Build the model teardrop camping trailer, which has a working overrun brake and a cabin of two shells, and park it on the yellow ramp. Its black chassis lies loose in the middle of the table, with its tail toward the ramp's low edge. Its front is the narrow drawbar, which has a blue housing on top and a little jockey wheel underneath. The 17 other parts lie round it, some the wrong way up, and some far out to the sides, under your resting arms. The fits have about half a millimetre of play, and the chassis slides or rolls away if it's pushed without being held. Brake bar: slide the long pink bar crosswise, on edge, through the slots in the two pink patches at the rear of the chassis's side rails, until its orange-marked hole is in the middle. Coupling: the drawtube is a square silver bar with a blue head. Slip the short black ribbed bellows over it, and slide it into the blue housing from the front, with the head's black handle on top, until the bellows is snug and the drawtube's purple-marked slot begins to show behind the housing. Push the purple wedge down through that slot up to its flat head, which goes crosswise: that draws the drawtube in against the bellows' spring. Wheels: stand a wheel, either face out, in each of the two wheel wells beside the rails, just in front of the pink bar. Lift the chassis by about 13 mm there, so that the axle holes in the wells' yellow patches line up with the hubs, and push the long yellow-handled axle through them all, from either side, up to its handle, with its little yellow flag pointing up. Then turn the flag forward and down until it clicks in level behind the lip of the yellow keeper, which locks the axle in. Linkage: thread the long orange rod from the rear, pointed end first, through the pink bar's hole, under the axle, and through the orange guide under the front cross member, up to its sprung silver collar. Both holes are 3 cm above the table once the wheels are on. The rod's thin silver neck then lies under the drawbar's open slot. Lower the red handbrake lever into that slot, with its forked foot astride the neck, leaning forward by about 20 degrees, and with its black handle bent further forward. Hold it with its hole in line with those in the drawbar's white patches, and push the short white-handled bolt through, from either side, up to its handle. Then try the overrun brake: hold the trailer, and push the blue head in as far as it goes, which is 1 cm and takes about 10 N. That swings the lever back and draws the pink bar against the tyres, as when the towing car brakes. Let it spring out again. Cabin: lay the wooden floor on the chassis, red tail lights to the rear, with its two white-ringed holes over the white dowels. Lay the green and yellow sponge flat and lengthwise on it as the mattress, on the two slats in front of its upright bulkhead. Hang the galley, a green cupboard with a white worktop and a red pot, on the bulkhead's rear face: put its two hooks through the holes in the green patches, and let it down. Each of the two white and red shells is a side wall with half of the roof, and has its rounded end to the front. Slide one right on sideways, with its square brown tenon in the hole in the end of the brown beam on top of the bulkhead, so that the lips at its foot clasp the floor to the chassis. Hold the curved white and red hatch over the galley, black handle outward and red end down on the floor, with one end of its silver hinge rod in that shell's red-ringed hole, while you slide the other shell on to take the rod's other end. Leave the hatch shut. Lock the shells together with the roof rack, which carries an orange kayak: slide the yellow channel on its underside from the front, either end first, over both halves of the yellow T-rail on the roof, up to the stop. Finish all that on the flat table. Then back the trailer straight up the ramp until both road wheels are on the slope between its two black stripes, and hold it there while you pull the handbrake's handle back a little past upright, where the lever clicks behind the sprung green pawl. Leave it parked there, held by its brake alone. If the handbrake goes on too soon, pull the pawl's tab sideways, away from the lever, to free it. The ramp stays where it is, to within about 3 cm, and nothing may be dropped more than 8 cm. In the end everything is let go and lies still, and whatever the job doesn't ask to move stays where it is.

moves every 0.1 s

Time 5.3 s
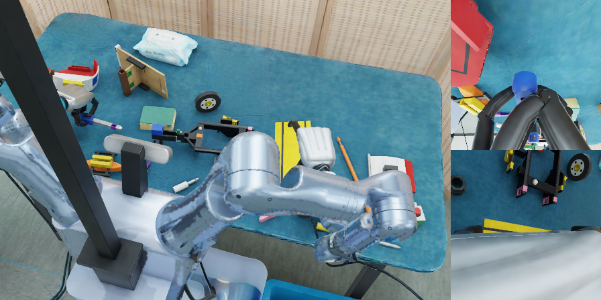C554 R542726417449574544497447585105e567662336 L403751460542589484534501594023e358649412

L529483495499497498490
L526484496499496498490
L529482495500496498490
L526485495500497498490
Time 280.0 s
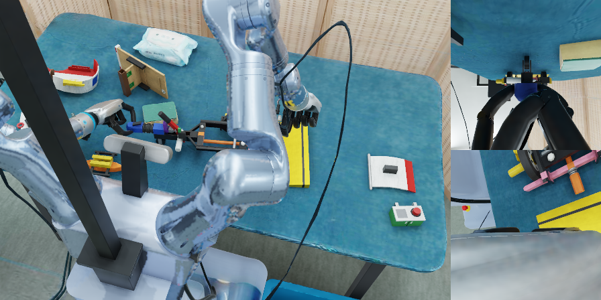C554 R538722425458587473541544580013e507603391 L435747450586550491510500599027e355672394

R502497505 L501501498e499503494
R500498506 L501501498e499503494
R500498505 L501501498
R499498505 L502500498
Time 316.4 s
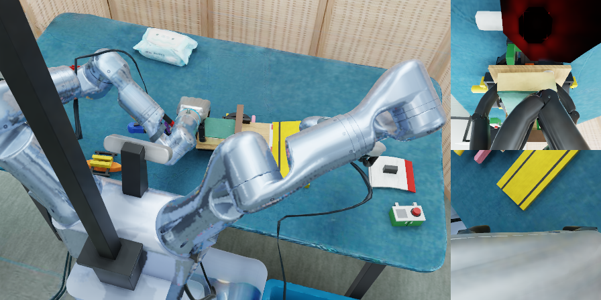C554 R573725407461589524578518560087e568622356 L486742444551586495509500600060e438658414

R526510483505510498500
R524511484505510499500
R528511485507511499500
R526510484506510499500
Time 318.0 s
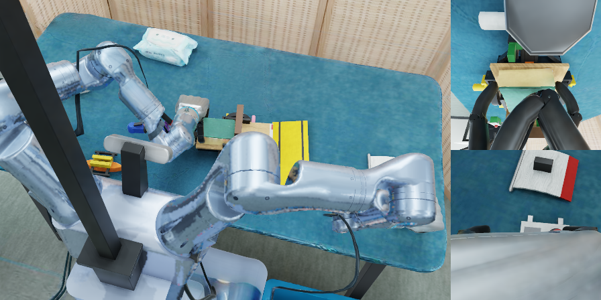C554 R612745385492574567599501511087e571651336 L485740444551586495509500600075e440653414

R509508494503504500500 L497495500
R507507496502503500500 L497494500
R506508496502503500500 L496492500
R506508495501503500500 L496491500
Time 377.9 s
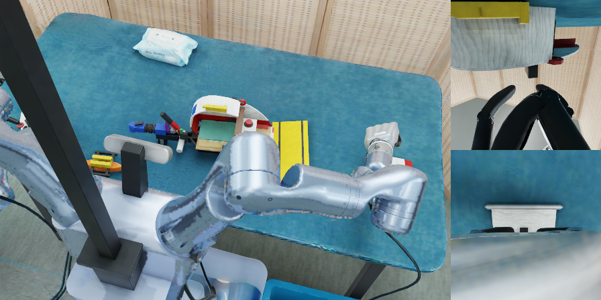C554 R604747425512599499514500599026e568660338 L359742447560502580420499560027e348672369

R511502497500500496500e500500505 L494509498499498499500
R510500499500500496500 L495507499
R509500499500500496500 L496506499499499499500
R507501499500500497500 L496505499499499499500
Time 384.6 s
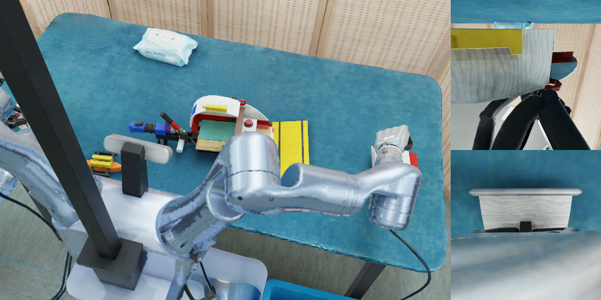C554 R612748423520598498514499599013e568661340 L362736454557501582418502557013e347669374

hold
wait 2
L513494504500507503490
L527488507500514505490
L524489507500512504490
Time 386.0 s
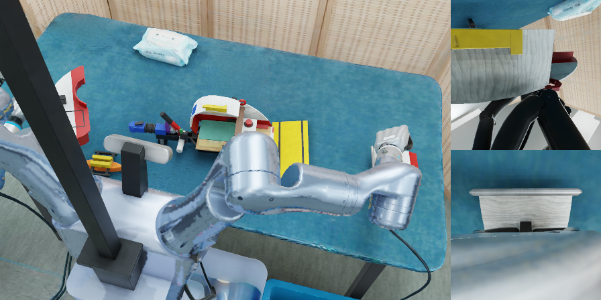C554 R612748423520598498514499599013e568661340 L389724455591509540463473589013e345664380

L528488491511515508490
L527488490512515508490
L528489488511515509490
L528489487511514510490
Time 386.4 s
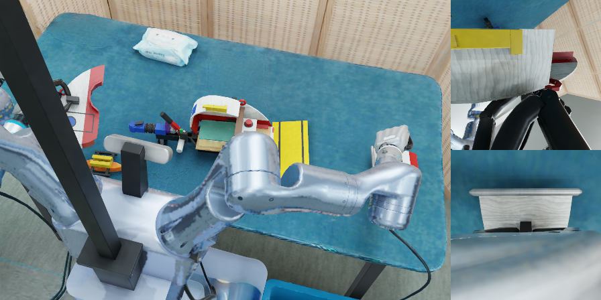C554 R612748423520598498514499599013e568661340 L400719450596516522487456589013e346665382

L529489484511513510490
L529489483511513510490
L530490481510513510490
L531490481510513510490
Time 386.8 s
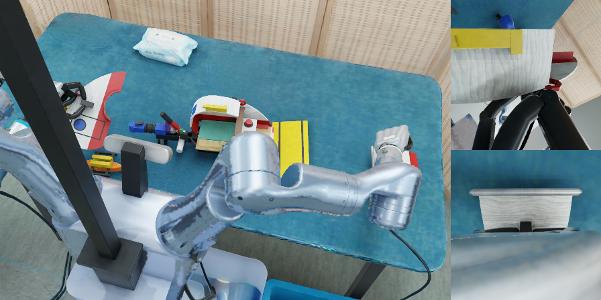C554 R612748423520598498514499599013e568661340 L411715443595530508511443581013e347665385

L519494488506508506490
L519495488505508506490
L524495483507510510490
L521495485505509507490
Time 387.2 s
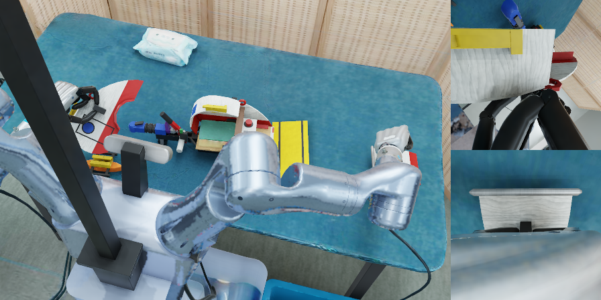C554 R612748423520598498514499599013e568661340 L420713437591540500528438573013e347663388

L520496485504508506490
L525497482506510510490
L523497484504509507490
R485496502501500503492 L519498486503508506490
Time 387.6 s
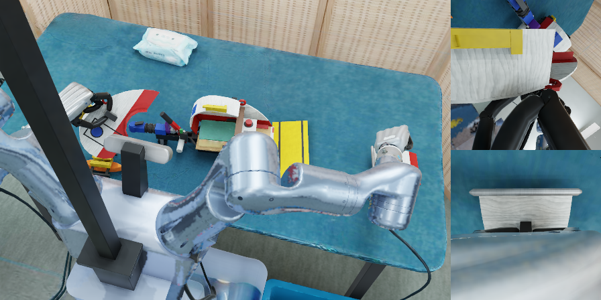C554 R611747423520598498514499599013e568661340 L428712431586551493543437565013e347660391

R471493504501500506492 L520500485503509508490
R463492506502501510492 L524499482503510508490
R464491506502501510492 L524501483503510507490
R464491505502500509492 L525502482503511507490
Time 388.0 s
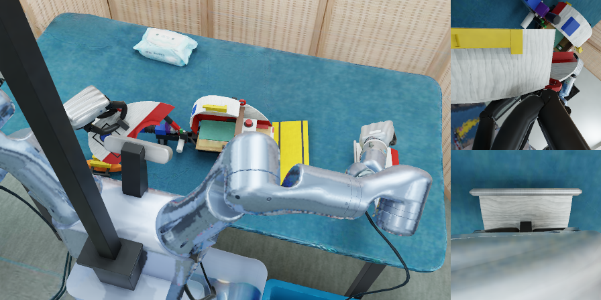C554 R598744425510600499514499599013e569657336 L437713425578561484558440555013e348658395

R464491505502500509492 L524503483504511508490
R464491504501500509492 L524504483504511507490
R464491505501500509492 L525505484503511506490
R464491507501500508492 L525505484503511506490
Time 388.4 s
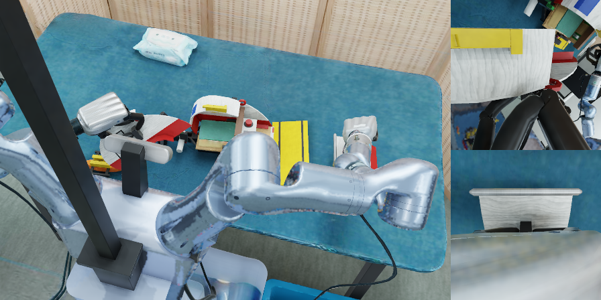C554 R583740427498600501514499599013e570653337 L447714419568570477572444542013e351657400

R464491506501499508492 L526506484504511506490
R463490506502499509492 L527507486504511506490
R464491506501500508492 L527507486504512505490
R464491506501500508492e501492510 L528508488505511505490
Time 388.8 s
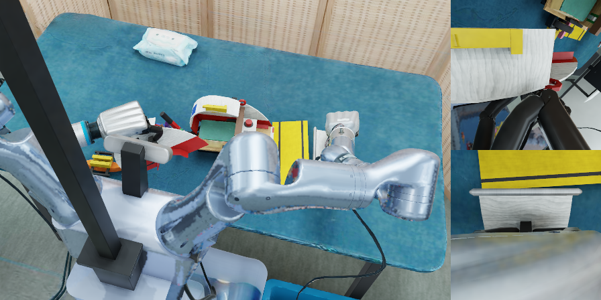C554 R569737429486599503514499599013e571650339 L457718413557577472582449526013e356658407

R463490506501499508492 L529509489506511505490
R464491505501499508492 L529509489506511505490
R463491506501499508492 L530510491507510505490
R464491506501499508492 L531511492507509506490
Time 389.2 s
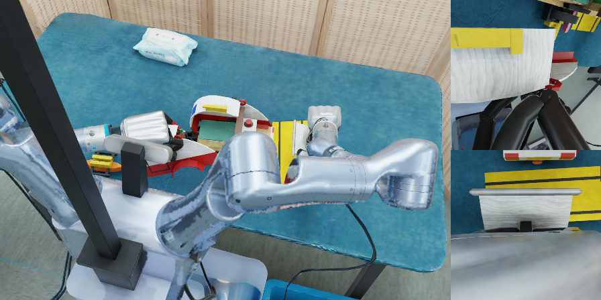C554 R555733431475597504513499599013e571648342 L469722409546584473589454509013e364661412

R463491506502499508492 L532510492508508506490
R464491505502500508492 L534510493508507506490
R464491505501500508492 L536510493508506507490
R467491506501499507492 L534509495508505507490
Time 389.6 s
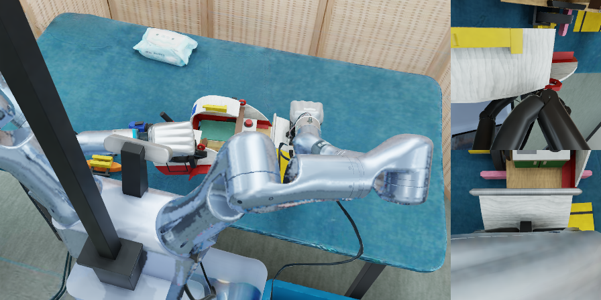C554 R542730432465594506513499599013e571649345 L482727408535592482593464495013e373666416

R469492505501499507492 L532507494506503507490
R473493504501499506492 L529505496506502506490
R477494504501499505492 L524504495503501505490
R484495503501500503492 L517503497502501503490
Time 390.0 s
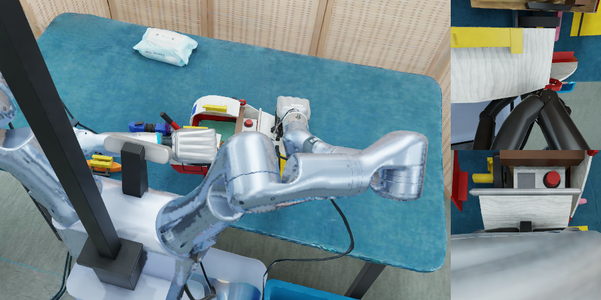C554 R533727434459591507513499599013e570651348 L492729407526596489596473489013e384669418

R486496502500500503492 L514502498502500502490
R486497502500499503492 L512502500504500503490
R487497502 L511501499502499502490
R489497502501500502492 L509501499501499502490
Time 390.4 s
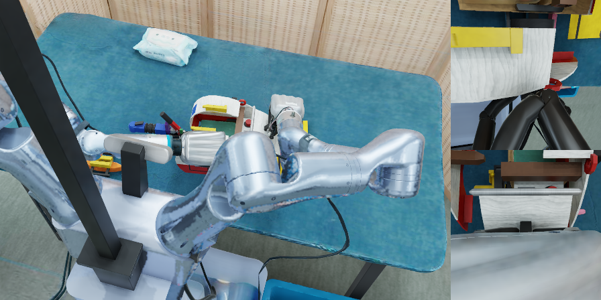C554 R528726434456589507513499599013e569652350 L496730406522597493597477489013e390670420

R490497502500500502492 L508501499502500502490
R491498501500499502492 L508500500
R491497501501499502492 L508500500501500501490
R491497501 L508501501502499502490
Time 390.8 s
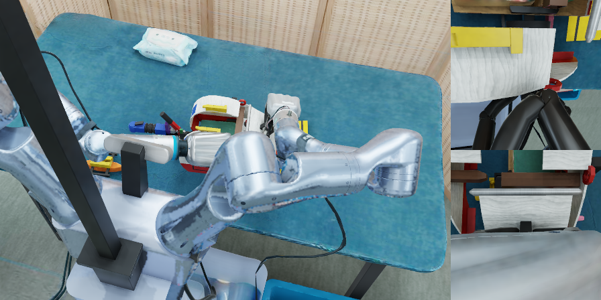C554 R526726435454589507513499599013e569652350 L498731407520598495597480488013e394670420

R493498501 L505501499
R496499501 L503500499
R497500500
R498500500
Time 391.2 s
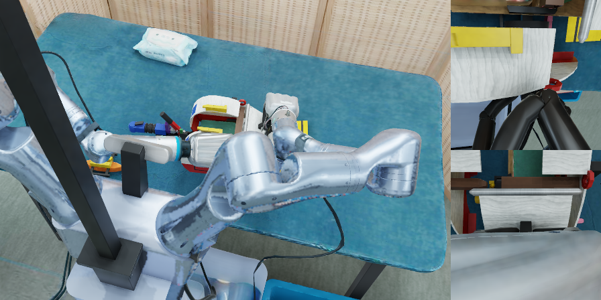C554 R525725435454588507513499599013e569653351 L499731406519598496597481489013e396670421

R498499500
R498499500
hold
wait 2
L500501503
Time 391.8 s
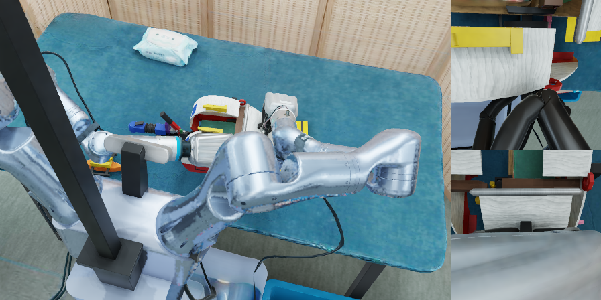C554 R524725435453588507512499599013e569653351 L500731406519598496597481489013e396670421

L501501506
L501501507
L501501507
L501502506500501501490
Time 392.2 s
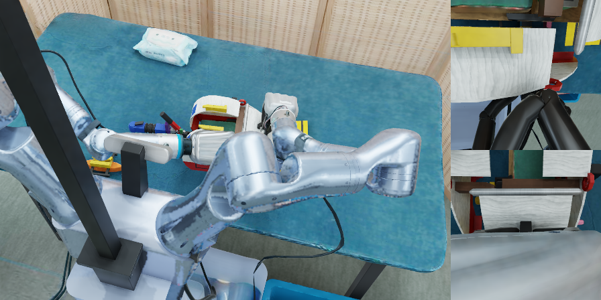C554 R524725435453588507512499599013e569653351 L500731409519598496597481489013e396669421

R499501501500500501492 L501501507
R498502502499501502492 L501500508
R497503502 L501500508
R497503502 L501500507
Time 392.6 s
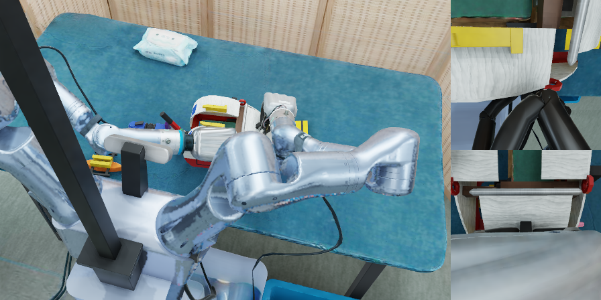C554 R523726435452587507513500599013e568653352 L501732411518598495598481488013e396668422

R498503502 L500500507
R498503502 L500500507
R498503501 L501500508
R497503501500501501492 L501499508
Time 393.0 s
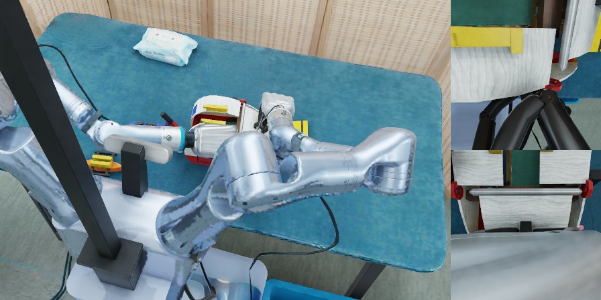C554 R522726436452587507513499599013e568654353 L501732413518598495597481488013e396667422

R498503501 L500500509
R498503502 L500501508
R499502502 L499500504
L499500502
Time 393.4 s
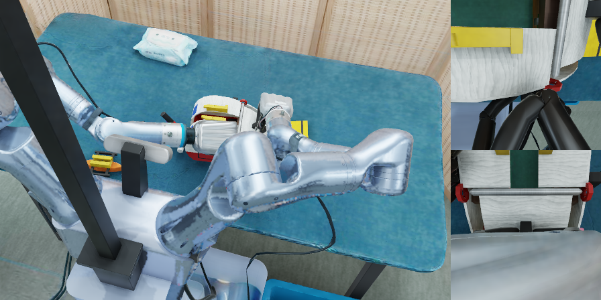C554 R521727437451587507514500599013e567656353 L501731416518598496597481488013e395666423

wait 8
R500500501
R499500502500499499492
R499500503 L500500501
R500500504 L500501502
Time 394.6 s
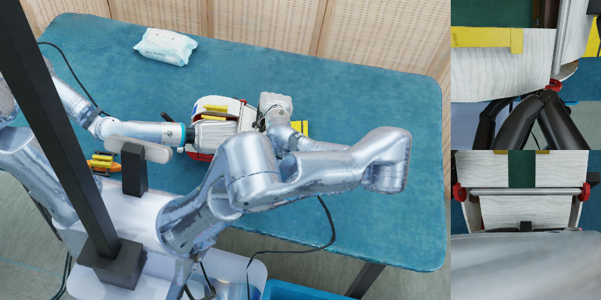C554 R521728438452587507513499599013e567656354 L501731416518598495598481488013e395666423

R501501504 L500501504
R500500505 L500501505
R500500505 L500501505501499501490
R500499505 L500501505
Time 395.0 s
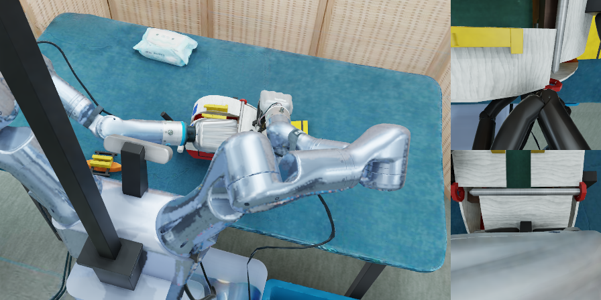C554 R521728439452587507513500599013e567656356 L501731418518598496598482488013e395666423

R500499503 L500501503
R500499502 L500501502
hold
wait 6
L500501500500499500490
